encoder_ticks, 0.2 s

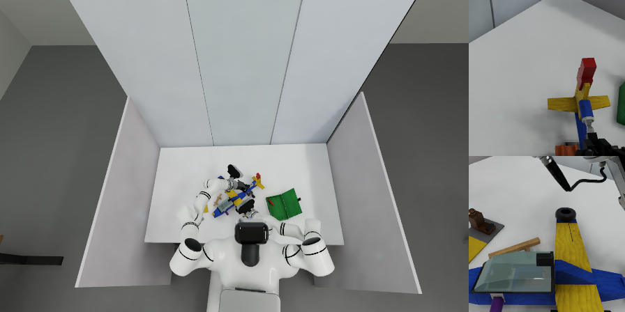R joints 26 115 -155 -79 -12 44 61, 326 29 63, 52 37 -77, 58 -81 1, 50. L joints -49 -115 105 42 110 47 223, 432 -7 101, 23 -57 -79, -80 -57 18, 12. Camera -90 41 1522, 46 2 -89, 0 -100 -2
2347,3359,285,1144,1909,2550,2743,50,1488,745,3248,2526,3300,2588,4586,12

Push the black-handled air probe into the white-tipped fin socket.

2347,3359,285,1144,1910,2550,2744,8,1484,750,3266,2524,3282,2578,4583,6
